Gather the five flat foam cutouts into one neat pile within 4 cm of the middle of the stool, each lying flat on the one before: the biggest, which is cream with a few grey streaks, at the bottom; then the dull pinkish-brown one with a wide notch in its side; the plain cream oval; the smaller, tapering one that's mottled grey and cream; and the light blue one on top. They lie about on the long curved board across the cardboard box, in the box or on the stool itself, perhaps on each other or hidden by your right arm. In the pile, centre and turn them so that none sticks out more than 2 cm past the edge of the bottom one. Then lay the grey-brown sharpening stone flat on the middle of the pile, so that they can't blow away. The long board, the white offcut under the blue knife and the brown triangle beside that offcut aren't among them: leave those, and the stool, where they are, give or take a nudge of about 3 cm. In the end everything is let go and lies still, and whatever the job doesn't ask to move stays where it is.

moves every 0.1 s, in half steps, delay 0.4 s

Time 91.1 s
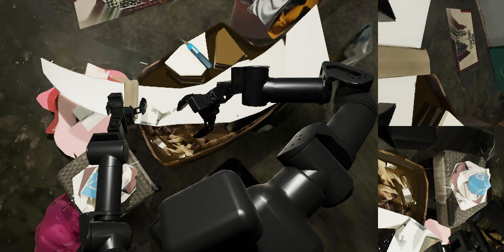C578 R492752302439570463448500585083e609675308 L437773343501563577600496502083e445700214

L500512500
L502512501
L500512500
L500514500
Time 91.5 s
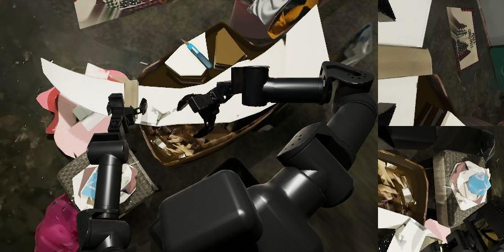C578 R492752302439570463448500585083e609675308 L437775343501563577600496502083e444699216

L500514500
L501512498e496492507
L500512500e495492509
L495514497
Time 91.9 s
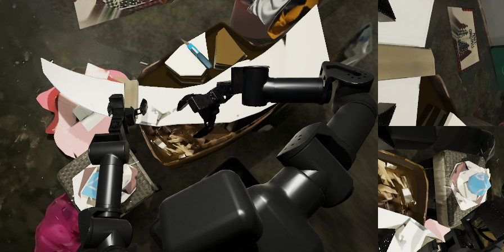C578 R492752302439570463448500585083e609675308 L437777343501563577600496502083e445699217

L495512497
L502506501
hold
hold
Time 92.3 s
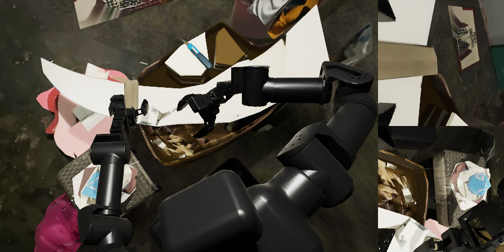C578 R492752302439570463448500585083e609675308 L437780343501563578600496502083e445698218

hold
hold
L500500500500502500460
L500500500500502500460
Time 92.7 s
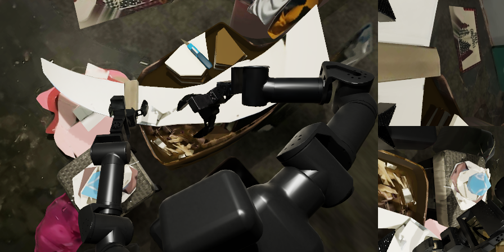C578 R492752302439570463448500585083e609675308 L437781343501563577600496502083e446698219

L498500499500500500460
L500500500500500500471
L500500500500500500484
L500500500500500500484
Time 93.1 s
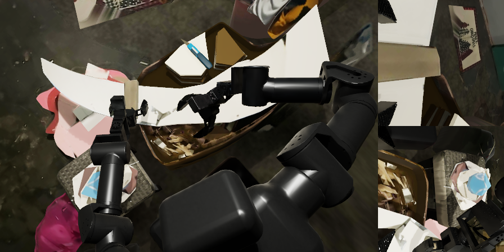C578 R492752302439570463448500585083e609675308 L437781343502563577600496501074e446698219

L500500500500500500484
hold
hold
hold
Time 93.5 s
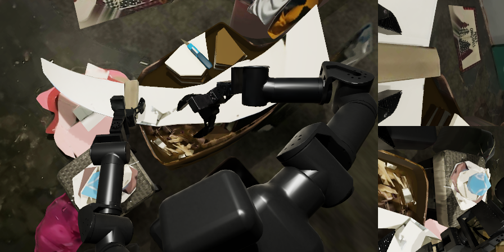C578 R492752302439570463448500585083e609675308 L437781343502563577600496501055e445697219

hold
L500486500
L498472499
L496444491502502501490
L494422487503506499490
L486416458504512500490
L476420432503514502490
L470446407502518501490
L474464397502520501490
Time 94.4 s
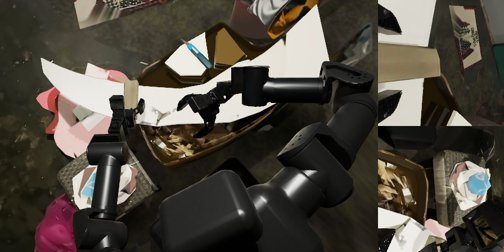C578 R492752302439570463448500585083e609675308 L437776341503565576600496500055e441697214

L471482393502520501490
L474488393502522501490
L474494393503524502490
L471494393503522502490
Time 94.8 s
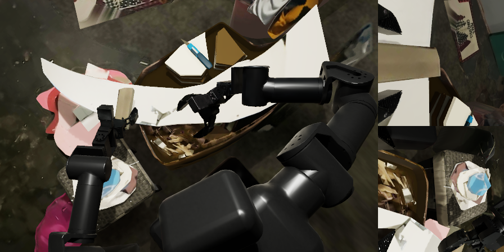C578 R492752302439570463448500585083e609675308 L434763326511564576599497488055e428694197

L471496391502522501490
L473494392502522501490e493468420
L473494392501522503490e498470426
L471494393502520501490
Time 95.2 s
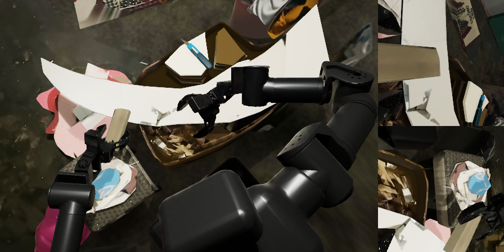C578 R492752302439570463448500585083e609675308 L429762304523563574596497472055e421687178

L469494394503518502490
L467500393503518502490
L471506402502514501490
L475508414499510502490
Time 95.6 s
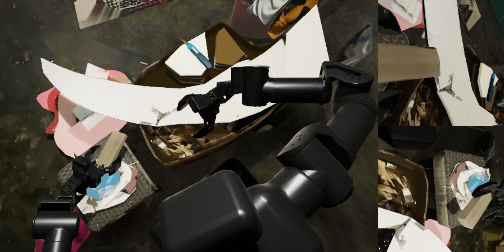C578 R492752302439570463448500585083e609675308 L424762281535563569590497456055e419681163

L484512438499506502490
L486518458
L495510481
L499502494
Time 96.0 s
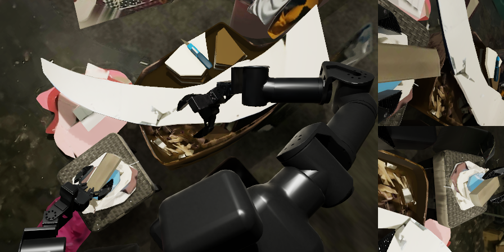C578 R492752302439570463448500585083e609675308 L419763261543563565584499446055e419674154

L498494503
L498492503
L498494503
L498494503
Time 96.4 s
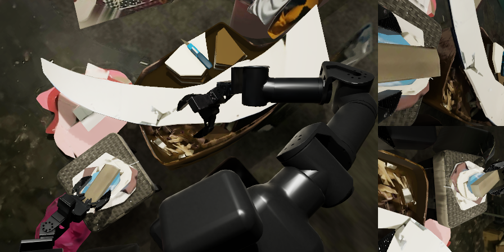C578 R492752302439570463448500585083e609675308 L417766253543564564583498445055e419673151

L498494503
L498494503
L498494503
L498494503
L498496503
L499496502
hold
hold
L501498503
L501498503
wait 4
L499504502
L499510502
L500514500
L501516498
L504518498
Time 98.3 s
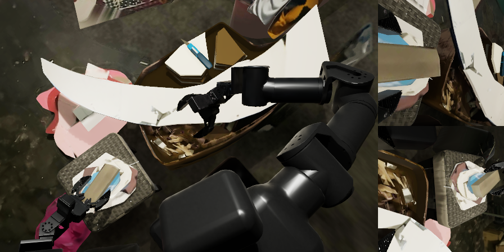C578 R492752302439570463448500585083e609675308 L417765253543563564583499445055e419673151

L504518498
L502512497
L501506498
L501506498
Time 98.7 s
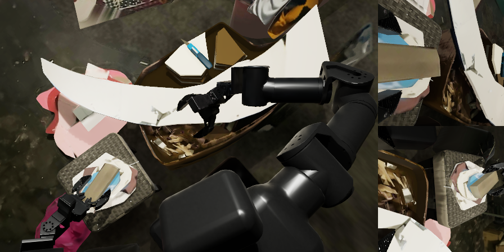C578 R492752302439570463448500585083e609675308 L417767254543563565583500445055e420675152

L502506497
L502504497
L501504498
L501504498
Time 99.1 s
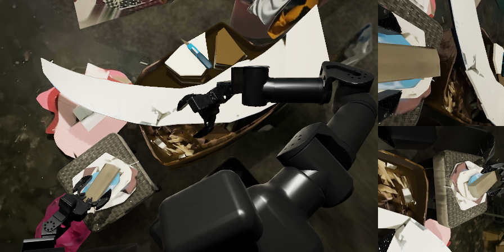C578 R492752302439570463448500585083e609675308 L417769254543563565583499445055e420676153

L501504498
L501504498
L501504498
L501504498
L501504498
L501504498
L500500500
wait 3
L500500500500500500529
L500500500500500500529
L500502500500500500525
L501502498500500500514
L499502497500500500505
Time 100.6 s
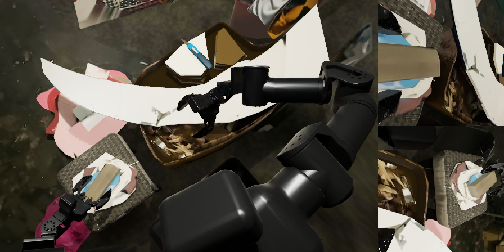C578 R492752302439570463448500585083e609675308 L417769254543563564583499445056e420676153

L498502496
L498502496
L499502497
L499478494
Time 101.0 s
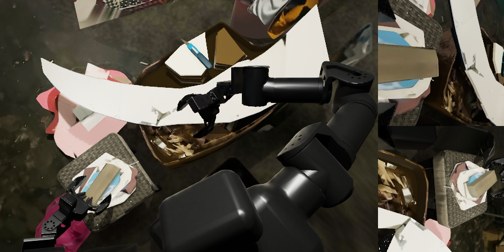C578 R492752302439570463448500585083e609675308 L417769254544563565583499444083e420676153

L499454494
L488424485
L486406477
L470408453
L464420433
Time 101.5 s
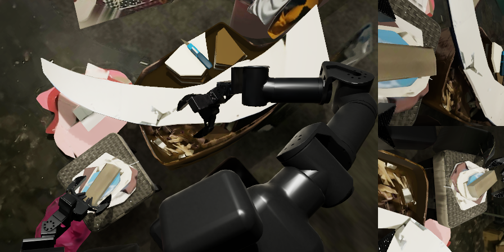C578 R492752302439570463448500585083e609675308 L418766254544563564583499444083e419673152

L456452422
L459476421
L465496431
L468504441
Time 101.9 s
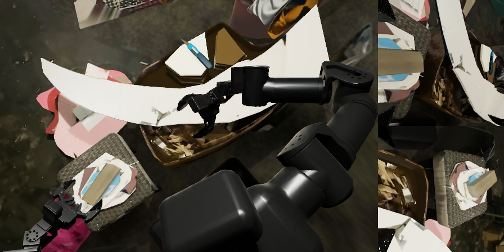C578 R492752302439570463448500585083e609675308 L414748248544562565583500444083e418660145

L485504467
L493504484
L499502494
L499502494
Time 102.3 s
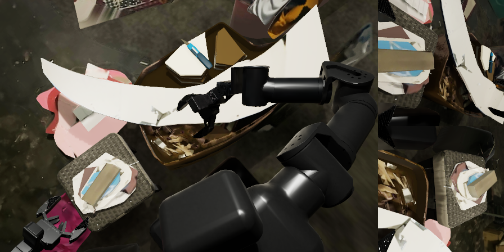C578 R492752302439570463448500585083e609675308 L406742235544562565583500444083e418651140

L499502494
L499502494
L499502494
L500502496
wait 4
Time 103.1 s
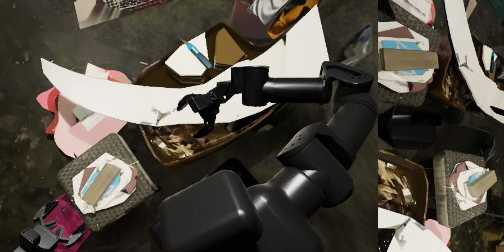C578 R492752302439570463448500585083e609675308 L405743233543563565583500444083e419650140

hold
hold
hold
hold
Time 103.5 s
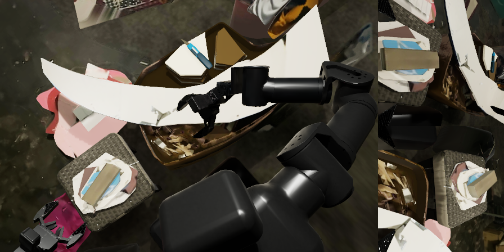C578 R492752302439570463448500585083e609675308 L405743232543563564583499445083e419650139

hold
hold
hold
hold
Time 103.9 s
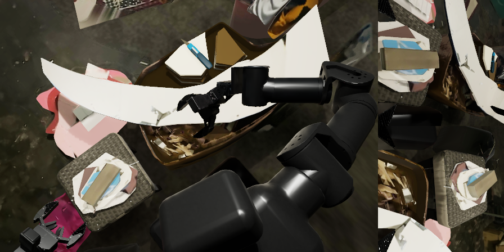C578 R492752302439570463448500585083e609675308 L405743232543563565583499445083e419650139

hold
hold
hold
hold
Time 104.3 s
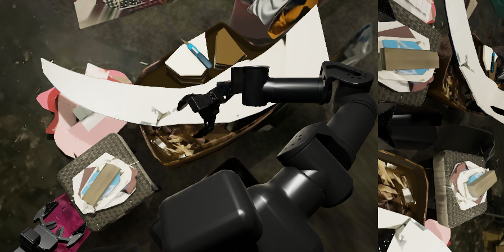C578 R492752302439570463448500585083e609675308 L405743232543563565583499445083e419650139

done
